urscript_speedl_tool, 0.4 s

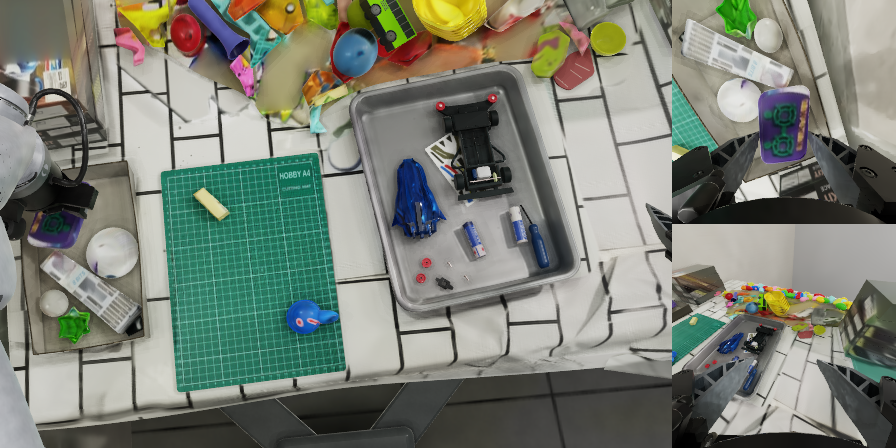R 379 795 236, -40 58 71, 88 2 48, 78. L -352 941 269, 0 100 0, -97 0 24, 59. Camera 997, 0 97 25, 100 0 0

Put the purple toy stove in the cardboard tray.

speedl(in_tool([0.000, 0.000, 0.000, 0.00, 0.00, 0.00]), a=5) # right
rq_move(0) # right
speedl(in_tool([-0.012, 0.007, 0.062, 0.00, 0.00, 0.00]), a=5) # left
rq_move(101) # left
